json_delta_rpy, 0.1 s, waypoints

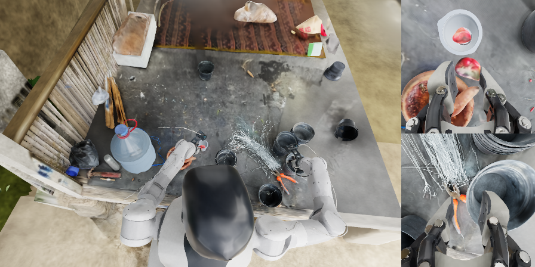R 471 -530 176, 44 12 -89, 37 -93 6, 35. L 530 61 114, 42 -32 -85, -60 -80 0, 32. Camera -42 29 1415, 47 2 -88, 9 -100 2

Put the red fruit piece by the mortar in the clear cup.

{"right": {"position": {"x": -0.6, "y": -0.8, "z": -0.2}, "rotation": {"roll": -0.1, "pitch": 0.1, "yaw": -0.1}}, "left": {"position": {"x": 21.0, "y": -9.8, "z": -0.3}, "rotation": {"roll": -0.2, "pitch": -0.4, "yaw": -1.0}, "grip": 0.24}}
